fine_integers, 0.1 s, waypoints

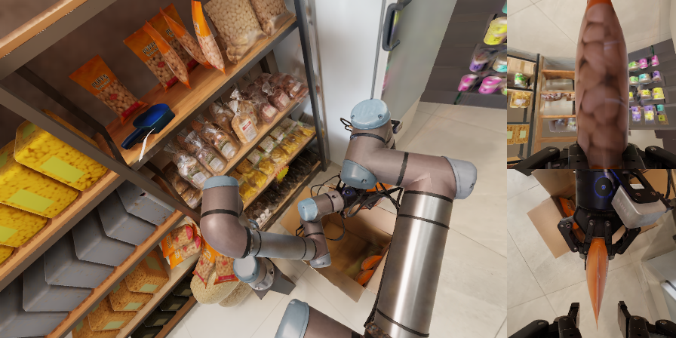R 588 37 1126, 27 -12 -95, 39 92 -1, 44. L 583 39 985, 87 -41 -28, 43 90 1, 29. Camera 158 -98 1805, 18 60 -78, 69 -64 -34
58765,3686,112605,5609,27901,-1008,4403,58307,3906,98458,4161,18183,-2939,2949

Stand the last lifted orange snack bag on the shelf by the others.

58799,3678,112608,5606,27929,-1055,4366,58355,3884,98439,4203,18182,-2962,2867
